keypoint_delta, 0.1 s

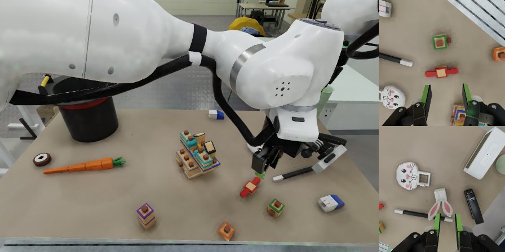R 415 340 604, -1 100 7, 88 -2 47, 22. L 204 420 354, 0 100 0, -76 1 -65, 49. Camera 562, 1 62 78, 100 -1 0

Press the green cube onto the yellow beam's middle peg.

R500500499503501503495501499 L510509495498500498504499504
